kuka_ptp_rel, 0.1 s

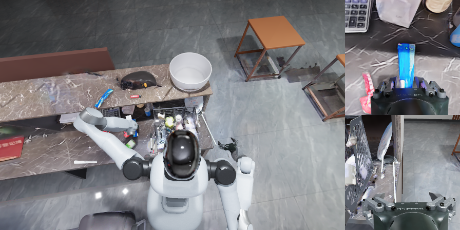R joints -120 72 72 134 20 -33 -37, 306 -351 155, 79 20 -58, 25 -97 1, 102. L joints 132 38 -40 -109 -147 -10 -27, 436 381 14, 39 12 -91, 31 -95 0, 43. Camera -173 28 1382, 48 2 -88, 4 -100 0

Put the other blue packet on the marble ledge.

L: PTP_REL {A1 -1.86, A2 -0.38, A3 0.89, A4 -1.22, A5 0.08, A6 0.39, A7 -0.54}
L: GRIP(0.0)
